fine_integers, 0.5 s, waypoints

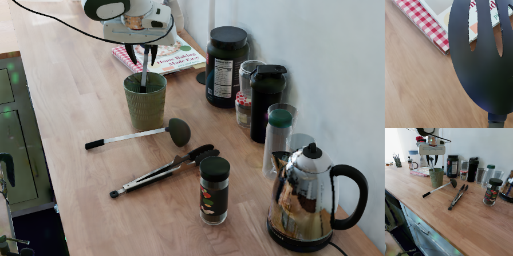R 573 129 178, 16 30 -94, 86 -52 -2, 46. Camera 154 -1156 893, 33 74 -58, 91 -41 0
57347,12879,17790,-25495,-14365,-4274,4594

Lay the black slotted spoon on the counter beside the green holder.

57931,13219,17042,-25647,-14297,-4550,4572
